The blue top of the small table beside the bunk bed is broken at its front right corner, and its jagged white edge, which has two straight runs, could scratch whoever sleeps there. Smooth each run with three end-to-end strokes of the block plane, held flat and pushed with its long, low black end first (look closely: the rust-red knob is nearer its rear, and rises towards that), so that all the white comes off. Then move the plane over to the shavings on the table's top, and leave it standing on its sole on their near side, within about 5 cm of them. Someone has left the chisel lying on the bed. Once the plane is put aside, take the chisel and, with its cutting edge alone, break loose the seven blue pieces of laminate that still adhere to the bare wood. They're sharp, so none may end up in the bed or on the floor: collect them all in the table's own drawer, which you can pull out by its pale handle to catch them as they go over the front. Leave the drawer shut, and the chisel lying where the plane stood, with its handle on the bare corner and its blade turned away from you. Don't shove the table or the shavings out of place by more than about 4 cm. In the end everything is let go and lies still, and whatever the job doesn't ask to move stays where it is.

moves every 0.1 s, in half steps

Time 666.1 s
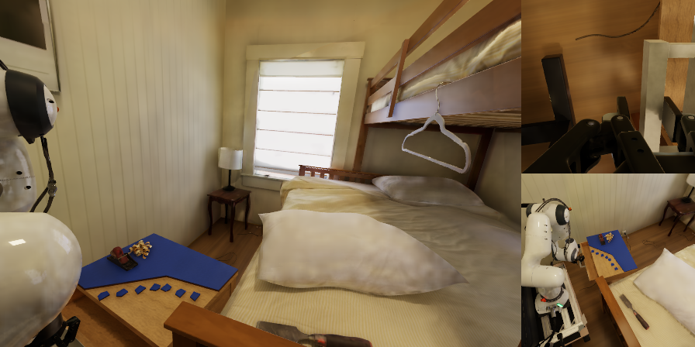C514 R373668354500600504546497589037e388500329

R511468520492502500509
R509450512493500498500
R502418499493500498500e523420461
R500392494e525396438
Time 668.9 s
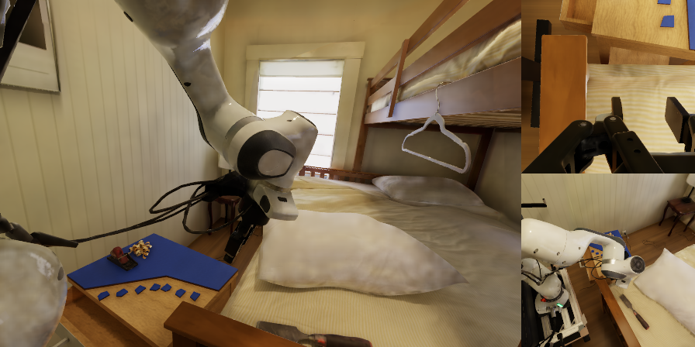C514 R491580359463592511529500596042e453455273

R683528473489488515500
R686534475489488513500
R690540476487486514500
R689546478488484516500
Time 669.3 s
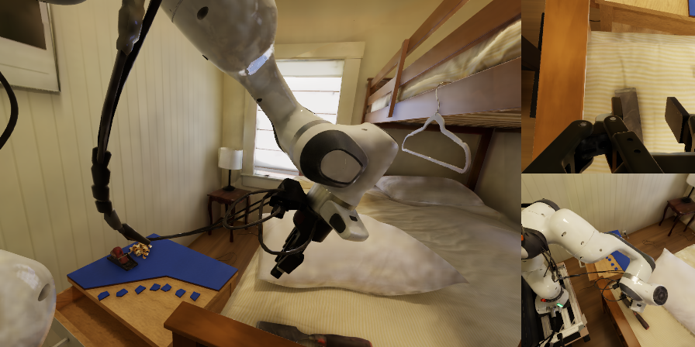C514 R518582351456589511526501597042e455461299

R683550480488484518500e617642682
R677550483490484519500e644654634
R645544494492488518500
R615534503494490518500
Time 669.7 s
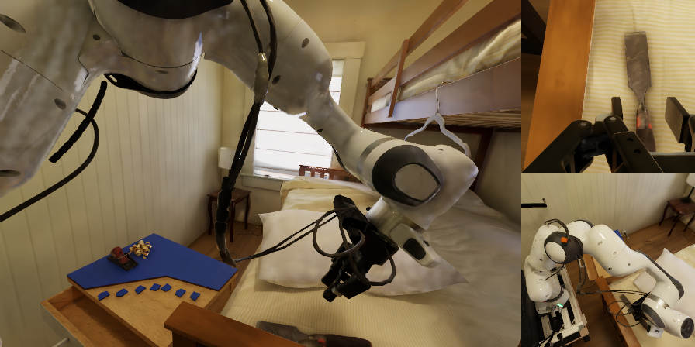C514 R544587343451587507521504598042e471476316

R567522520495492514500
R533512533496494509500
R508504539496494507500
R495498538497496505500
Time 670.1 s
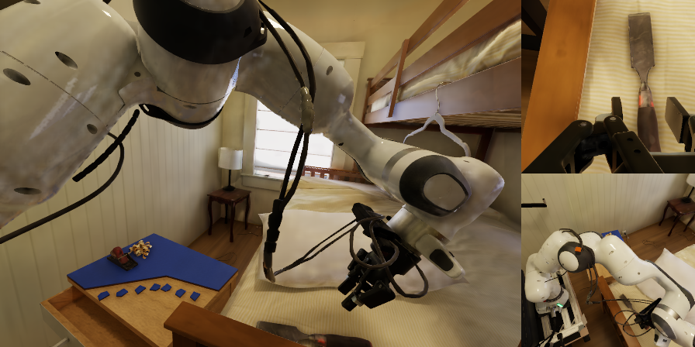C514 R551590343448585505518506598042e479484319

R493498535497498505500
R491498529
R492502525
R494504518
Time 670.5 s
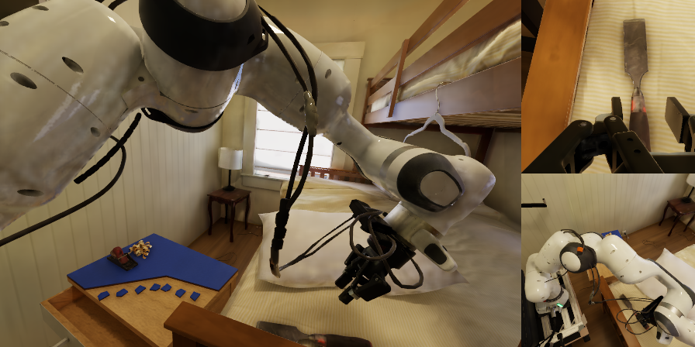C514 R550589346446584504517506598042e479486320

R496504509
R499502504
hold
R499496498
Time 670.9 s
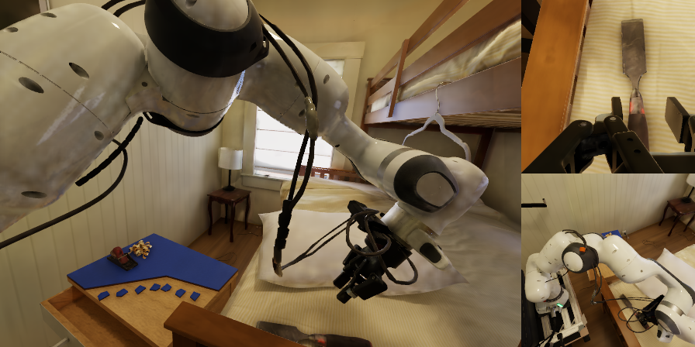C514 R550590347446584503517508598042e479487321

R499496498
R499496496
R499496498
R503516497504500501535
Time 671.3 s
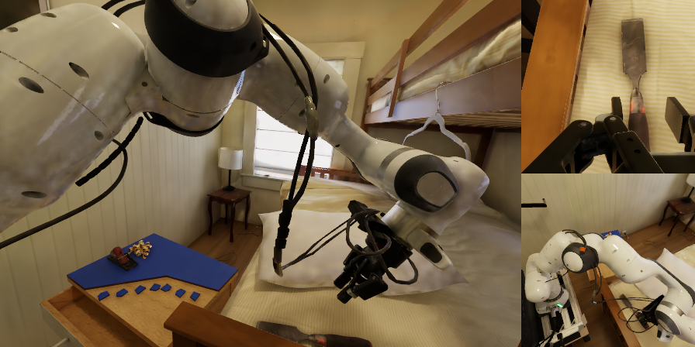C514 R550590347446584503518508598043e480487321

R506536498507500502535
R514570498510498506533
R522602496512496507524
R530624496514494507515
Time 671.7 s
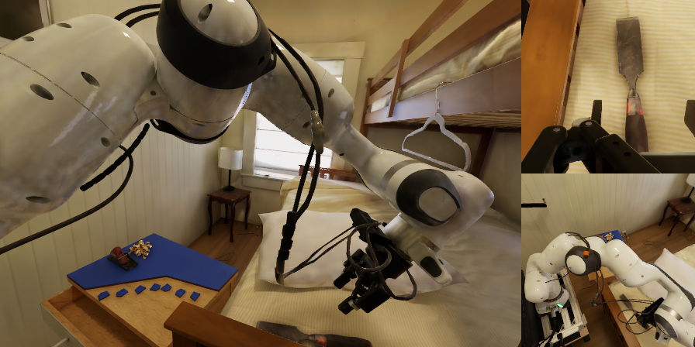C514 R550597347443582507519505598074e483491321

R538634496516494504506
R534628497513494503500
R529616501513494501500
R520594505510492499500e541558491
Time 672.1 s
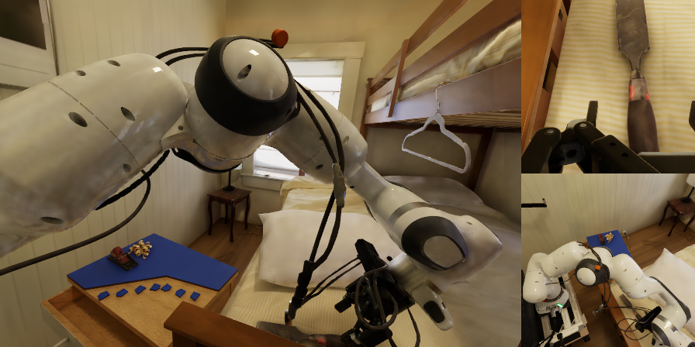C514 R553612346441580511520501598077e490501322

R514576507508492498500e531542492
R508560508505494497500
R505550505505494497500
R501546504505494497500
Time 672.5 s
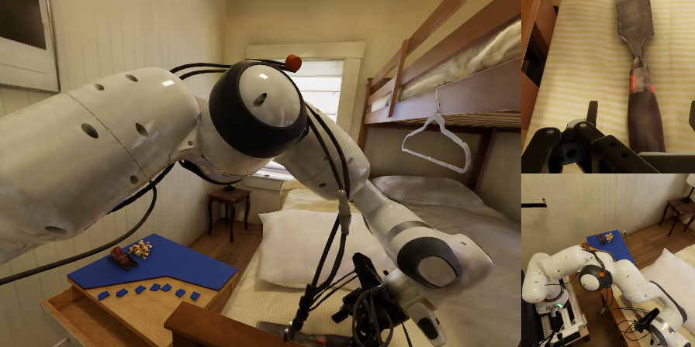C514 R552622347440579512519500598077e493506322

R499548504505494497500
R503538503505496495500
R506528500505496495500
R508518500505496495500
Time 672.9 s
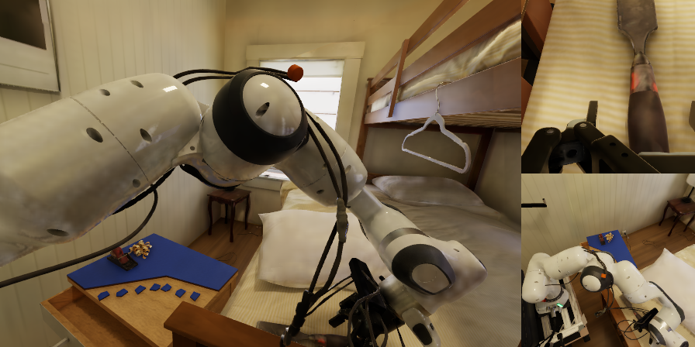C514 R551626347440579511518500598077e493508323

R508514500505496497500
R508512500505496497500
R508512500505496497500
R506510498
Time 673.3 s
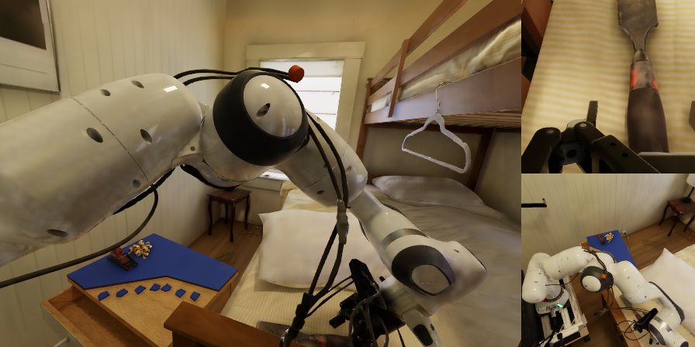C514 R552626348441580512517498599077e493508322

R504508499
R502506499
hold
hold
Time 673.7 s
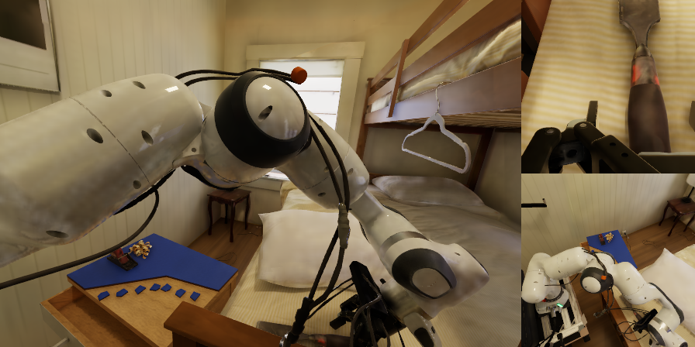C514 R552627347441580512516497599077e494508322

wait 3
R500502500
R501506502
R501506502
R501506502
hold
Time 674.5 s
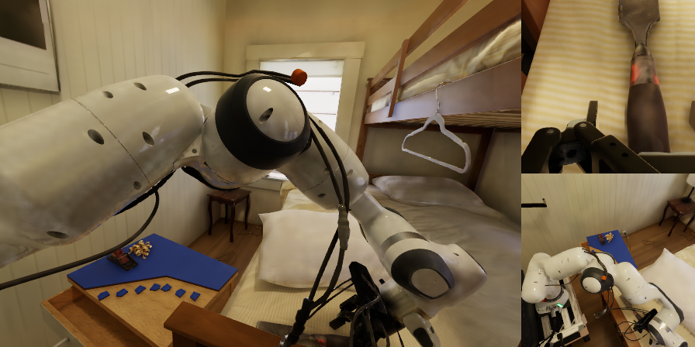C514 R552628348441580512516497599077e494509322

hold
hold
hold
hold
R500498500500502500460
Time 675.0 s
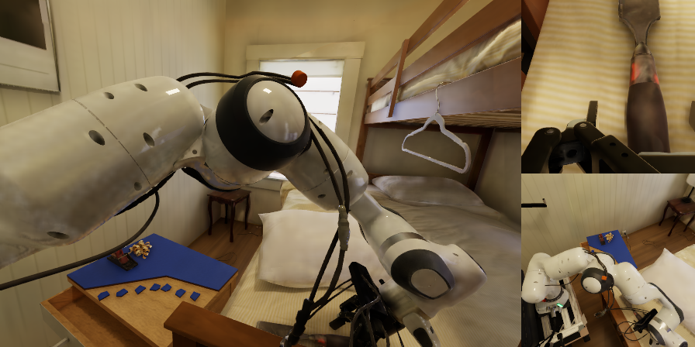C514 R552628348441580512516497599077e494509322

R500498500500502500460
R500498500500502500460
R500498500500502500460
R500498500500502500460
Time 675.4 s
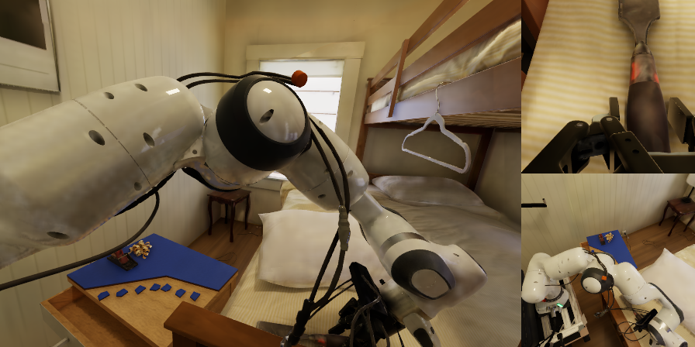C514 R553628348441580512516497599041e494509322

R498498501500500500460
R498498501498500501463
R498498501498500501466
R498498501498500501466
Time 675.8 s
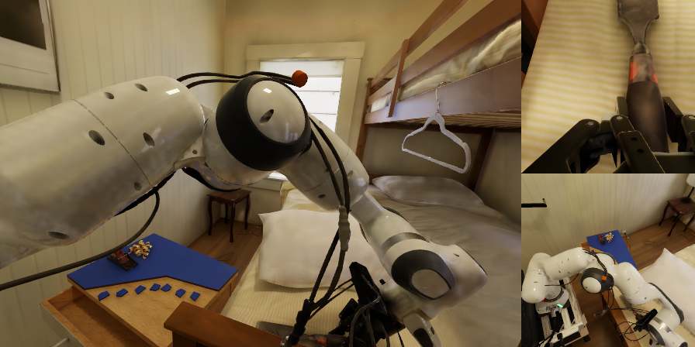C514 R553628348441580512516497599033e494509322

R498498501498500501466
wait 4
R496474501
R494452502
R490412503
